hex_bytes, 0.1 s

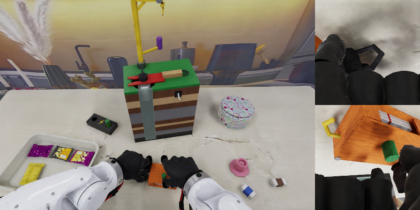R 4 609 269, -56 82 8, -15 0 -99, 28, tips -32 -125 206, -19 -153 203, -30 -119 117, -5 -123 123, 0 -119 94. L -72 659 293, 49 86 -11, 16 3 99, 26, tips -5 122 219, 0 151 207, -11 112 130, -3 124 111, 16 121 105. Camera 673, -3 72 69, 100 4 0

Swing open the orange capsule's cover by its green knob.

7FB8048537EF7F47E0ADB800800800800800800800800800800800800800800800800800800800800800FFF800800800800800800800800800800800800800800800
